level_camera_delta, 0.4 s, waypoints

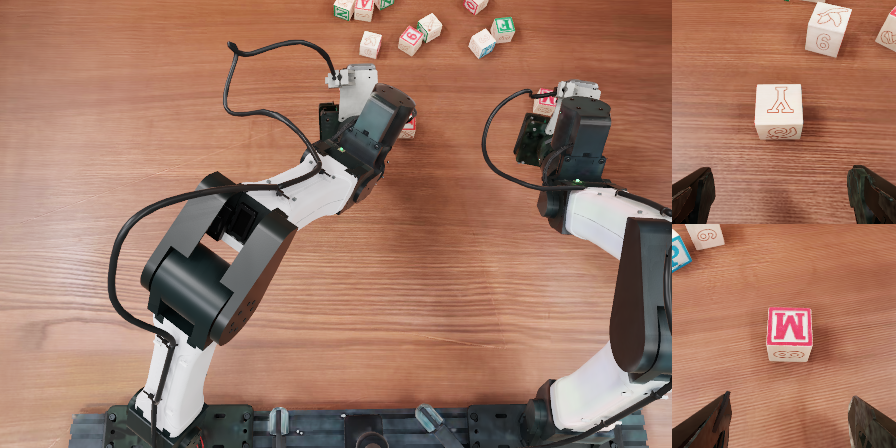R 326 821 418, 17 63 76, 98 0 -22, 56. L 23 824 448, -5 61 79, 100 1 5, 60. Camera 877, 0 95 30, 100 0 0

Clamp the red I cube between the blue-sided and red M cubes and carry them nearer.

R517543558500501500499 L493542554500498500499
